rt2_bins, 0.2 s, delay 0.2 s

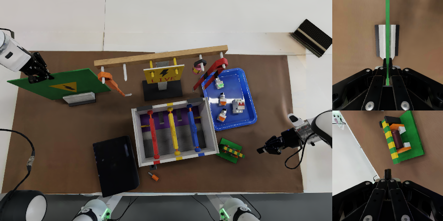R 370 -440 144, -45 58 -68, 43 -53 -73, 0. L 688 491 249, -9 -5 -99, -98 -16 10, 6. Camera 454 18 866, 15 -2 -99, 0 -100 2

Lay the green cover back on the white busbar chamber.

0 128 128 128 128 128 128 254 124 127 130 129 125 128 255
